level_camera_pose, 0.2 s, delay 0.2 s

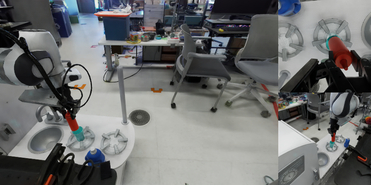R -298 435 409, 0 100 -2, -99 0 16, 35. Camera 622, 1 60 80, 100 -1 0
R425609352500600498401500516035

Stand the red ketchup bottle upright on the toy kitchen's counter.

R436610360500600498401500515000
